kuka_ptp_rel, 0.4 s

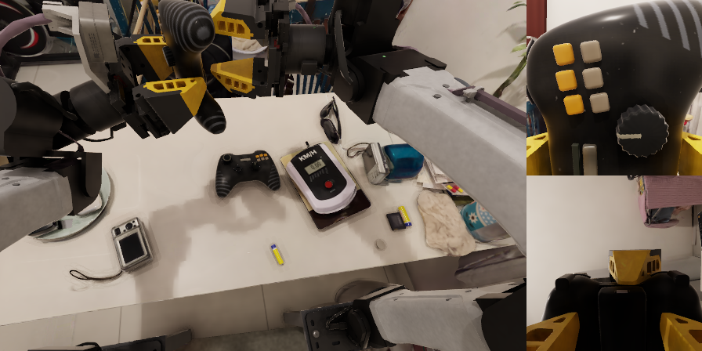R joints 9 88 70 5 -71 84, 357 -14 350, 16 98 -7, -12 -5 -99, 51. L joints -10 90 45 76 63 -36, 334 24 343, 24 -94 23, -97 -21 13, 71. Camera 56 -7 578, 44 -14 -88, -15 -98 8

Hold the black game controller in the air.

R: PTP_REL {A1 1.27, A2 0.08, A3 -0.07, A4 0.31, A5 0.01, A6 -0.03}
R: GRIP(50.0)
L: PTP_REL {A1 -0.81, A2 0.23, A3 0.09, A4 0.47, A5 0.05, A6 -0.05}
L: GRIP(30.2)
